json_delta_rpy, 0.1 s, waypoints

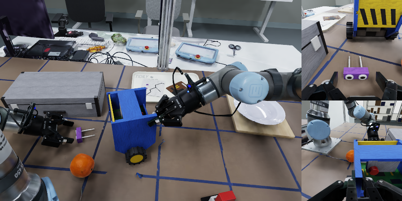R 406 36 180, -31 83 -46, 94 35 -1, 13. L 448 340 36, 30 -78 -54, -93 -36 0, 82. Camera -30 24 642, 76 3 -65, 7 -100 4

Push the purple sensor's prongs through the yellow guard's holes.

{"right": {"position": {"x": -0.4, "y": -0.1, "z": -0.7}, "rotation": {"roll": -0.1, "pitch": 0.0, "yaw": 0.0}, "grip": 0.00}, "left": {"position": {"x": 1.5, "y": -3.9, "z": -7.2}, "rotation": {"roll": -0.1, "pitch": 0.2, "yaw": 0.4}}}
